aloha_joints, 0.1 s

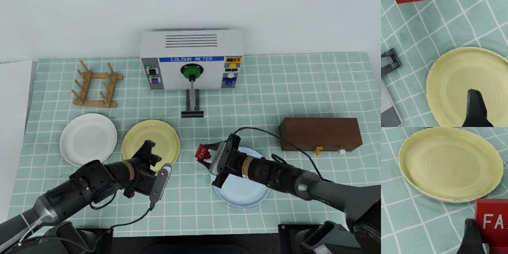R joints 36 87 -23 -41 -32 10, 229 -31 110, 42 75 -52, 90 -42 12, 39. L joints -47 64 -38 5 37 67, 189 105 151, 37 -34 -86, -77 41 -49, 35. Camera 3 -5 858, 38 2 -92, 0 -100 -2
[-0.829, 1.124, -0.670, 0.088, 0.653, 1.166, 0.35, 0.636, 1.510, -0.407, -0.713, -0.559, 0.178, 0.39]

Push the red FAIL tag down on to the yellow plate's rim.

[-0.918, 1.097, -0.691, 0.174, 0.675, 1.243, 0.36, 0.624, 1.512, -0.396, -0.813, -0.705, 0.044, 0.00]
